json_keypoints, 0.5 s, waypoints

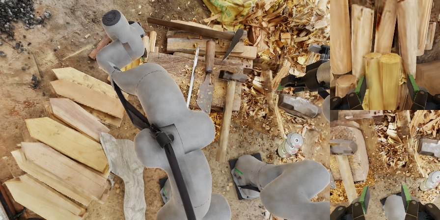R 353 -288 330, 0 0 -100, -41 -91 0, 61. L 691 253 47, -8 -17 -98, -35 -92 18, 76. Camera 328 275 1031, 7 -11 -99, -23 -97 9
{"right": {"points": [352.6, -288.2, 450.3, 369.3, -251.0, 330.5, 336.6, -324.5, 330.2]}, "left": {"points": [699.8, 273.3, 164.6, 673.8, 209.4, 55.3, 707.5, 297.4, 37.9]}}

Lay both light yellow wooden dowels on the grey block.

{"right": {"points": [352.6, -288.4, 450.4, 369.5, -251.0, 330.7, 336.7, -324.5, 330.1]}, "left": {"points": [705.9, 274.5, 155.7, 681.0, 210.9, 46.1, 715.4, 298.5, 29.2]}}
